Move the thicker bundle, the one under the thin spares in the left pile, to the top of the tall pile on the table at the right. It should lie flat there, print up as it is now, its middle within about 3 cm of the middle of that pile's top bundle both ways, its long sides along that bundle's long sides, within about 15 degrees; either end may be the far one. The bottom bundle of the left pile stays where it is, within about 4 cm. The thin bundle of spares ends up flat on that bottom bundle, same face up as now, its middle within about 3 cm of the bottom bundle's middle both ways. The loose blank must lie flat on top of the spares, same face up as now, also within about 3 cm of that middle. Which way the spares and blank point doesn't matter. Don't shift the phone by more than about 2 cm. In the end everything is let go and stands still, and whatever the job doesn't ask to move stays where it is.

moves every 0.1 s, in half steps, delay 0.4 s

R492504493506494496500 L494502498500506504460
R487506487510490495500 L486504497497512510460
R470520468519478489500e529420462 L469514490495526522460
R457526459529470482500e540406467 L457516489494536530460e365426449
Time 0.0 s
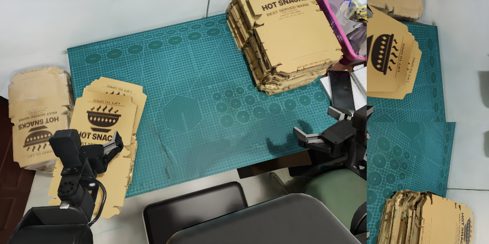C574 R580650302459558571586499550107e605619179 L440653291491558581599500511107e454645175

R448542440529464480500 L443526482489542537460e353400448
R444540440533462480500 L443526480487544537460
R448538442536462478500e545466515 L441528480489544539461
R448536446536462478500e554478528 L443526480489546537474
R446536444536458478500 L445530478490548535491
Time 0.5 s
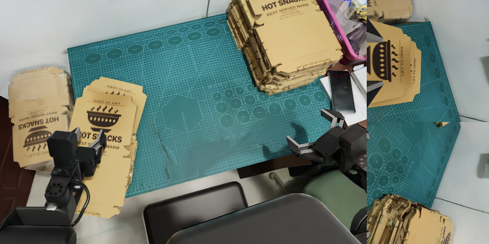C574 R574651297453547574575477562107e610606173 L434654290499559581598516490047e434635168

R445532448535460480500 L445528480494546536500
R447530450538462479500 L447530480494546534500
R447528452540462479500 L451528483496548530500
R446532446541464483500 L451526485498550528500
R442536442543468485500 L451528485500550528500
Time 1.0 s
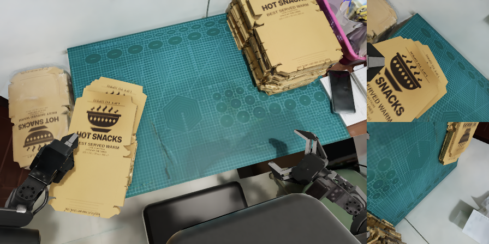C574 R560658284435533569543441569107e617600176 L421658286512566575575543450000e410610162

R437546430545472489460 L453528487502550526500
R431548423549476493460e474530498 L457528487502552524500
R429554417548478497460e478528501 L459526487502554522500
R426554413548478499474 L459524489502552522500
R435548425540484499488 L457526491502552524500
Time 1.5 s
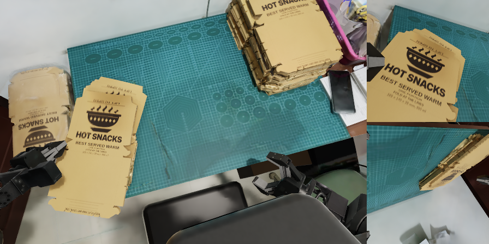C574 R546667269420522556509413548104e616608179 L411664283526570566532558425000e402598166

R444538438532486500495 L459526489502554524500
R463524459520490501500e507516517 L457526487500554524500
R476516476512494501500e517510521 L459528483498554524500
R489506485506496500500 L461530481498554524500
R494502494 L463530483499552522500
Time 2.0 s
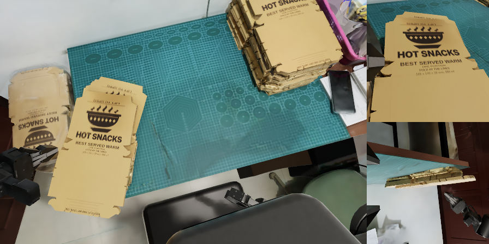C574 R530680249411504545500400508056e609615179 L402670280541574553481564425000e392586186

L471522490501544518500
L476518492501536514500
Re517498511 L484512495501524510500
Re519498513 L490508497500514506500
L498502500500506502500
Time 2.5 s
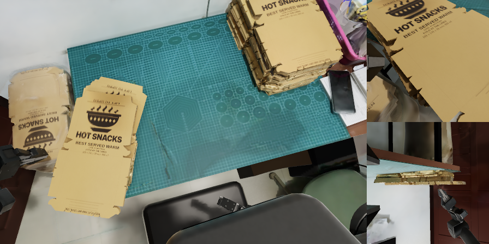C574 R526682245409500542500400500056e610617181 L393675278546581535441558444000e389573212

L498502500
hold
hold
hold
hold
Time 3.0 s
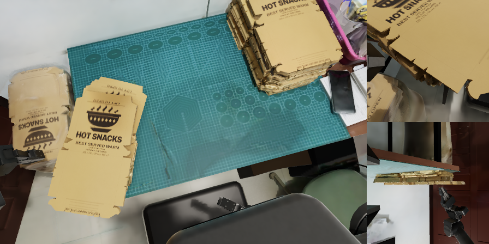C574 R526682244409500542500400500056e612617182 L390677277546585527427553458000e391572219

hold
hold
hold
L500516500
L500532500
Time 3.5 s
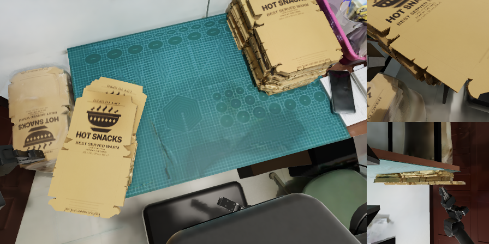C574 R526683244409500542500400500056e612617182 L390678277546585527427553458000e391572220

L504554496
L506566494
L527546482
L548518473
L558500466
L559496462
L569496455
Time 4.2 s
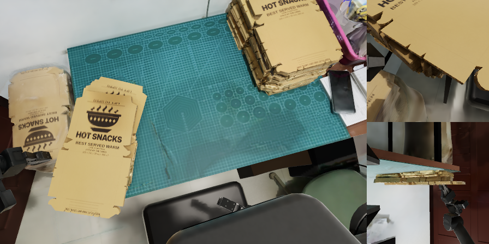C574 R526683244409500542500400500056e612617182 L390687277546585527426553458000e392576224

L569496457
L558494466
L546496475
L527496488
L516496495
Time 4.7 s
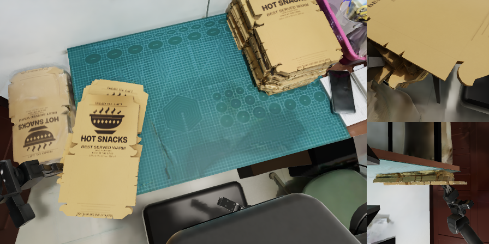C574 R526683244409500542500400500056e612617182 L403690267544586526426551457000e389576209

L510498497
L510498497
L508498497
L508498497
L506498498
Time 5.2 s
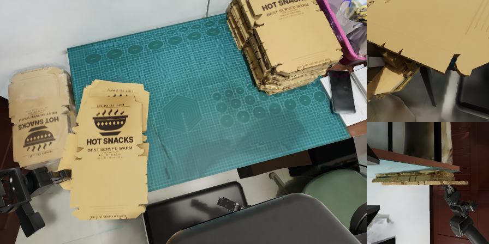C574 R526683244409500542500400500056e612617182 L409689263545585527426552458000e389578201

L506500498
L504500500
hold
hold
hold
L496486498
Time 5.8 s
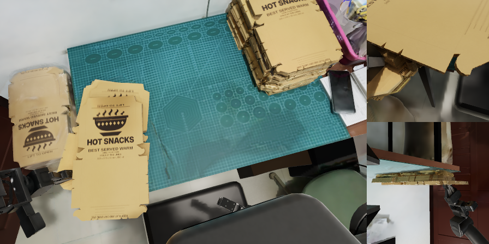C574 R526683244409500542500400500056e612617182 L410689263546585527426553458000e389578200

L490472495
L476444494
L466424494
L470424496510490499500
L480434493518482495500
L506462472527468488536
L525480460533458482536
L536496440532452478528
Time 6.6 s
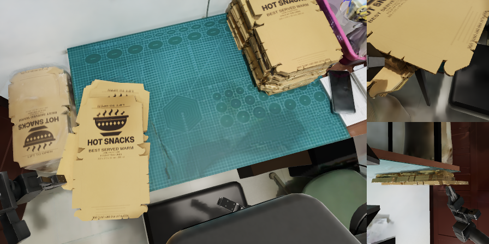C574 R526683244409500542500400500056e612617182 L408678258547585525427553457000e392585187

L536494440534452478509
L534496440534452478500e651540396
L534498440532452478500e654522414
L537502434529454480500
L539502434530454478500
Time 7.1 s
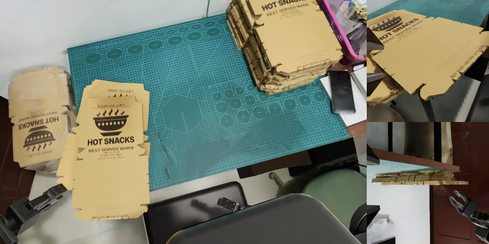C574 R526683244409500542500400500056e612617182 L414670249546567558451574454034e415609157

L544504439527454480500
L552510443525454484500e642464472
L570520449521456489500e611418459
L588532448515460491500
L593542456513468493500
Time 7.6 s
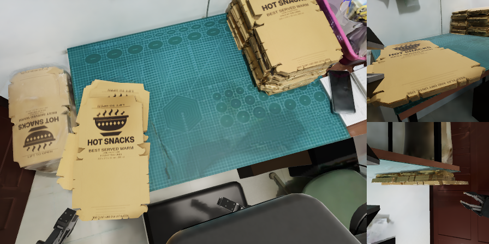C574 R526683244409500542500400500056e612617182 L423668236530538587482592466035e452616139

L589550466510472495500e519454487
L555564486508484497500e488506501
L528574498508496497500
L503556508506500500500
L500540506502500500500e459528507
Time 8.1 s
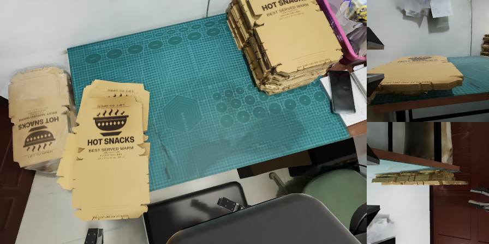C574 R526683244409500542500400500056e612617182 L439672225498516599498599484035e477601131

L498522502e462508499
L504514498
L502508498
L498506496
L498506496
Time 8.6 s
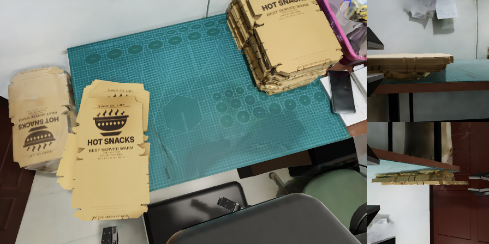C574 R526683244409500542500400500056e612617182 L446684225490508599501600492035e472606133

L498506496
L498504498
hold
hold
hold
L499502514502500500500
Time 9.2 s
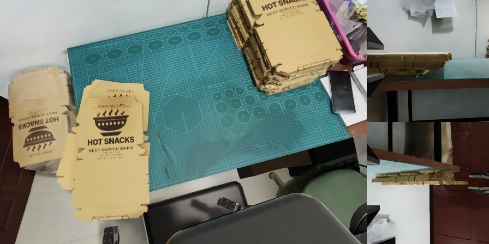C574 R526683244409500542500400500056e612617182 L446685225490509599501600491035e470607133

L498500528
L496496554508500501500e463522510
L495492572512500501500e451532515
L501494576510502501500
L501494570510500501500
L499494550508498501500e467524516
L500496534e459512509
L507500515
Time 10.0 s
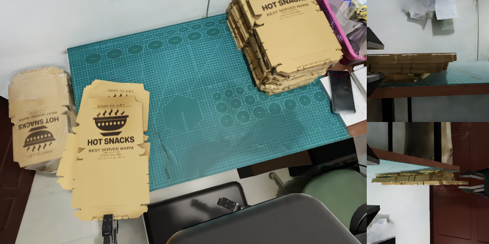C574 R526683244409500542500400500056e612617182 L445685235490505599500600495035e464611135

L506496506
L502498502502500500465
L502498502502500500465
L502496504502500498476
L502500504500500498487
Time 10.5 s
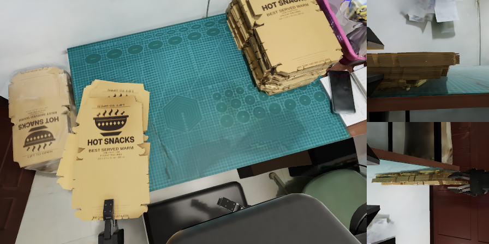C574 R526683244409500542500400500056e612617182 L444684244489501599499600499035e459616138

L502500504500500500487
L502500504500502500487
hold
hold
hold
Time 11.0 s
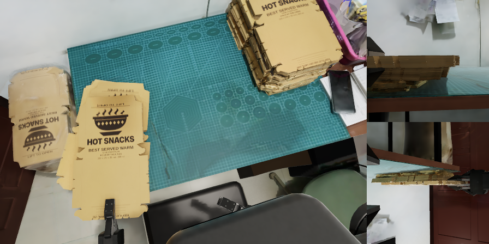C574 R526683244409500542500400500056e612617182 L444684244489500599500600500013e459616138

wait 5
L502486502
L500472502502500500490
L494448500506500500490
L486436497508500501490e469460482
L455436491510500501490e447458484
L433448483508500499490
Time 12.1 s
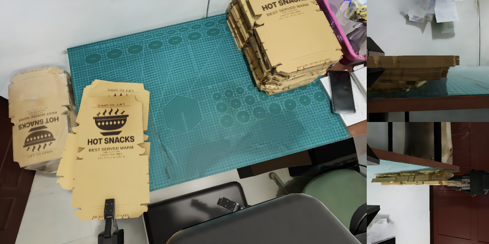C574 R526683244409500542500400500056e612617182 L444684244490501599500600499013e459616138

R484502501 L411462476
R468502500 L401464475
R436504502e483526511 L396468473502500502490
R412506504500498500500e475538516 L396468471
R398504503 L398468473
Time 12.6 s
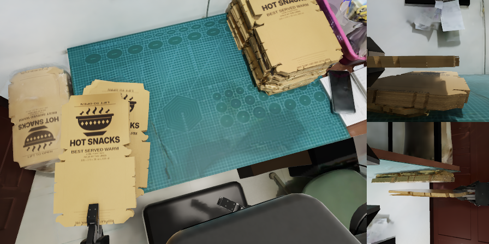C574 R525683244409500542500400500056e612617183 L434673240489499599501600502013e449606134

R397504505502496502500 L399470475504498502490
R399504505 L415474478
R399504507e460546531 L431476481e457476513
R397504507500498502500e463546540 L455480491e465480512
R396504501500494502500 L472484496
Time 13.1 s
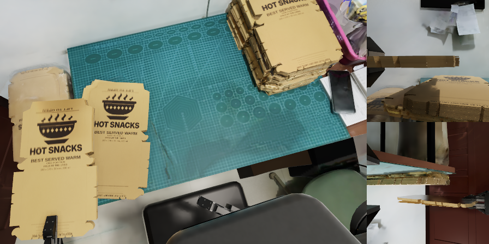C574 R507685245409501541499400500056e605624185 L409667233489499599501600501013e436598135

R406502504 L490488499
R418502504502498502500e459536537 L494488502
R444502502e483530541 L498488504
R462500499 L498488504
R482500499 L498492504
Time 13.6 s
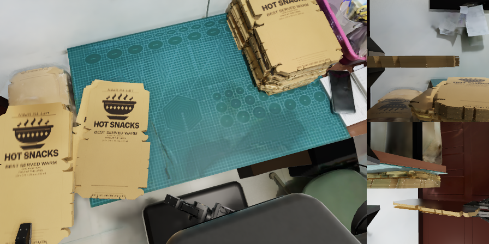C574 R483687246408501539499400500056e594634191 L396665229488499599500600501013e429594138

R492498501 L500496502
hold
hold
hold
hold
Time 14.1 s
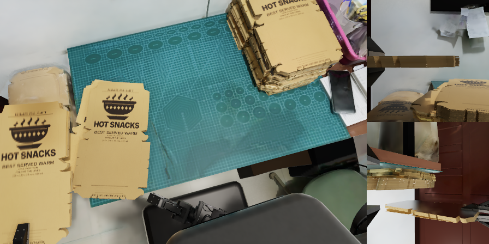C574 R472687247407500538500400500056e588639196 L395664229488498599500600502013e429594138

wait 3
R494500506498500500481
R487500509498500500481
R479498515500500502487e496516530
R475500516e497518538
R463500518
R454500521
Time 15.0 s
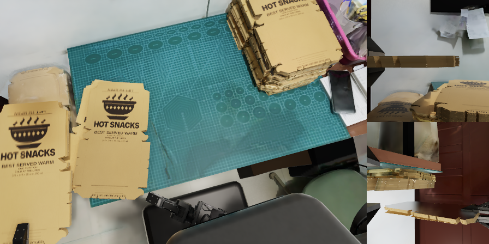C574 R471687247407501538499400500045e587640197 L395664229488497599500600503013e429594138

R461496517
R473498510e494514536
R488502503e506510530
R496502498
R502502498500500500463
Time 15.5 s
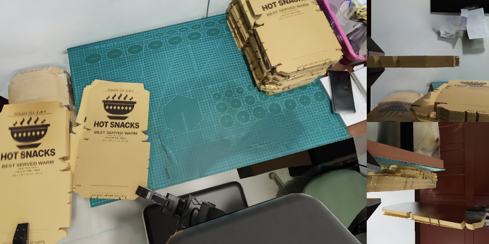C574 R463687252408500538500400500038e583643203 L395664229488497599500600503013e429594138

R502502500500502500463
R502500500500500500475
R500496500500500500481
R500496500500500500481
R500498500500500502480
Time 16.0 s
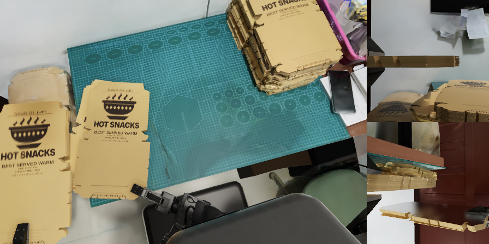C574 R460687253408500538500400500024e582645207 L395664229488497599500600503013e429594138

R514498497500496502490
R528498494500490500490
R543498491500482500490e561500540
R551500489500478500490e569498551
R555500486500476500490
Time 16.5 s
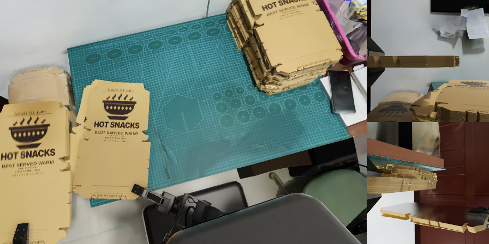C574 R461688253408500538500400500021e582645207 L395664229488497599500600503013e429594138

R553498482500476500490
R555500482500478500490
R555500488500478500490
R543500491500484500490
R528500494500488500490
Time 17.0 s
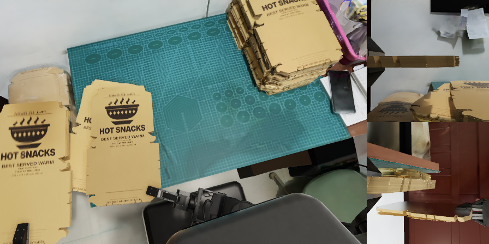C574 R473688251403500523500400501021e597644215 L395664229488497599500600503013e429594138

R514500495500494500490
R504500498
R500500498500500500535
R500500498500500500535
R500500498500500500529
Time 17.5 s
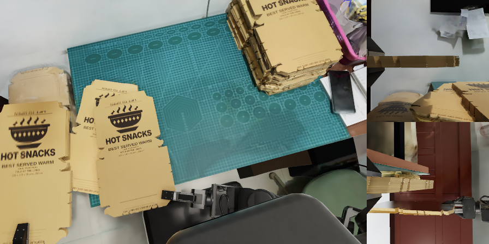C574 R483688248400500510500400500021e606641222 L395664229488497599500600503013e429594138

R500502500500500500511
hold
hold
hold
hold
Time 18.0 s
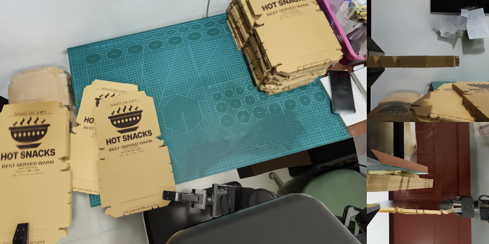C574 R483687248400500509501400500053e607641222 L395664229488497599500600503013e429594138

R500500500500506502500
R500498500502512502500
R500498500502526506500
R498494500501536510500
R498498494501538510500
R500498496501538510500
R500498498501536508500
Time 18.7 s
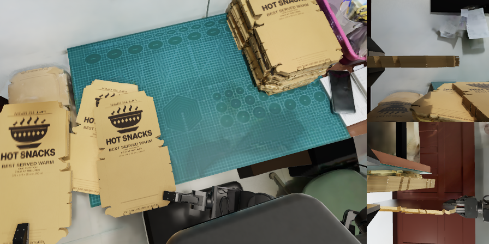C574 R483687249401498516502400499054e605641218 L395664229488497599500600503013e429594138

R498500498501532508500
R500500498500522506500
R502502500500514502500e484502493
R504502502500508500500e498502504
hold
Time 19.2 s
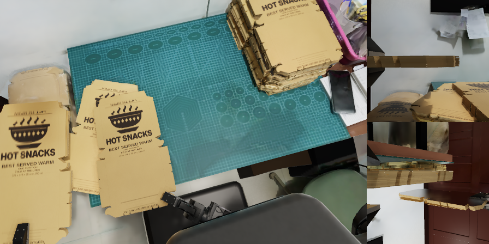C574 R483686248411489543510401494054e598640203 L395664229488497599500600503013e429594138

hold
hold
hold
hold
hold
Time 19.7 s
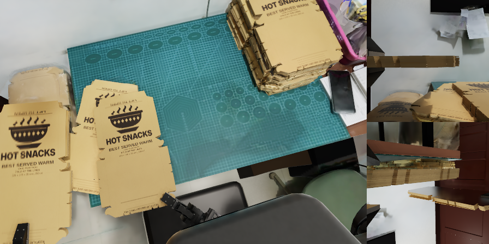C574 R483685248417486554512401493054e593640200 L395664229488497599500600503013e429594138

hold
R487502513502504500500
R474504526502508500500
R462498533500508500500
R458498533
R466498528e482518535
R475498520e489516537
R486498505
R494498500
R498500500500500500460
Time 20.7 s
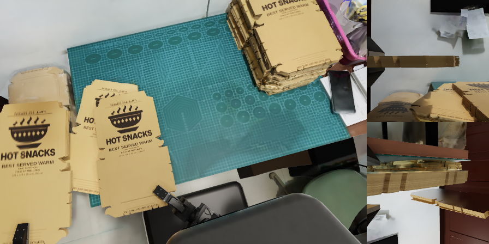C574 R477686253419487557511401493054e587642201 L395664229488497599500600503013e429594138

R500500500500500500460
R500500500500500500460
R500500500500500500460
R500500500500500500460
R500500500500500500460
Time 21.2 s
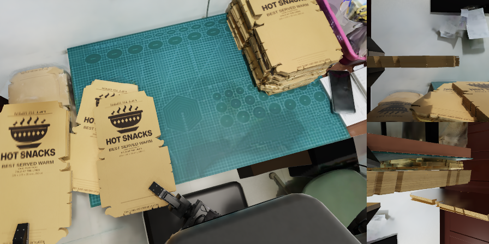C574 R474686256419486557511401492049e586644206 L395664229488497599500600503013e429594138

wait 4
R504486502502498502490
R508470503
R520450507504498504490
R526432508504498506490
R551426521504500506490e573482515
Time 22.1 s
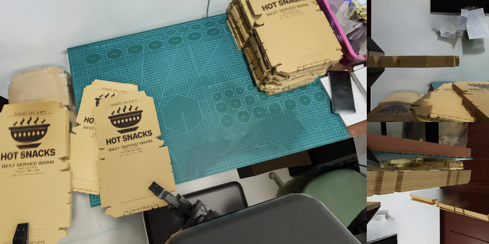C574 R474686256419486557511401492047e587644206 L395664229488497599500600503013e429594138

R570412539505504508490e583476518
R581408550508506507490
R583408548506504506490
R589412552506502506490
R590412558506498506490
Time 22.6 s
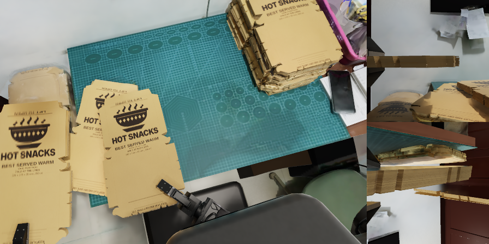C574 R483677259418488556511401493047e599640207 L395664229488497599500600503013e429594138

R590412562508494507490
R590414564508490507490
R588412564510488507490
R586412564510488507490
R571420553510490507490
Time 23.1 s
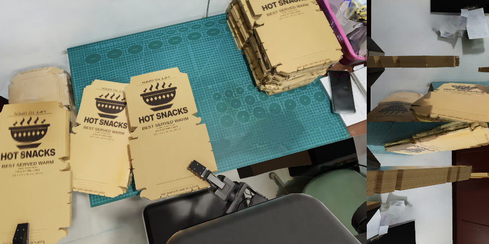C574 R505662271419488557511401494047e622628215 L395664229488497599500600503013e429594138

R555432544510490505490
R534446526508492507490
R519456517508494507490
R504466506506496506490
R496470502506498506490
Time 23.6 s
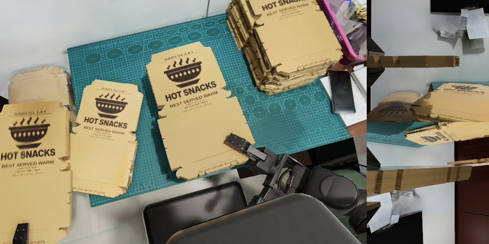C574 R526650285415487552512401495047e640608232 L395664229488497599500600503013e429594138

R494472500506498506490
R494474502506498506490
R494474502506500506490e498504494
R494474502505500508490
R496480502506500506490
